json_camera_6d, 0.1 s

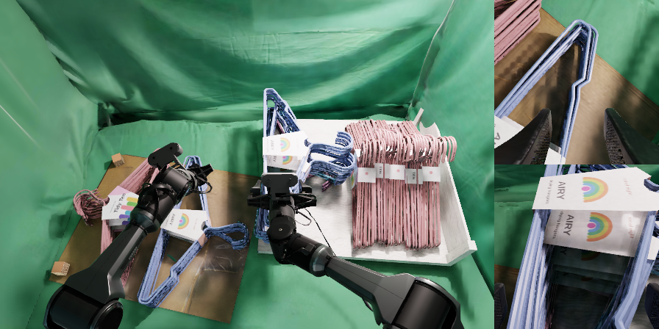R 84 53 827, 4 -46 89, 100 -2 -5, 99. L -152 37 842, -5 -5 100, 87 -49 2, 39. Camera 910, -8 -54 -84
{"right": {"position": [0.084, 0.053, 0.827], "rotation": [-0.039, -0.890, -0.455, 0.998, -0.016, -0.054], "gripper": 0.099}, "left": {"position": [-0.152, 0.037, 0.842], "rotation": [-0.486, -0.871, -0.065, 0.872, -0.488, 0.022], "gripper": 0.039}}

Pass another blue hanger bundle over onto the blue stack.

{"right": {"position": [0.085, 0.056, 0.836], "rotation": [-0.055, -0.888, -0.456, 0.997, -0.024, -0.074], "gripper": 0.100}, "left": {"position": [-0.152, 0.037, 0.842], "rotation": [-0.486, -0.871, -0.066, 0.872, -0.488, 0.021], "gripper": 0.040}}
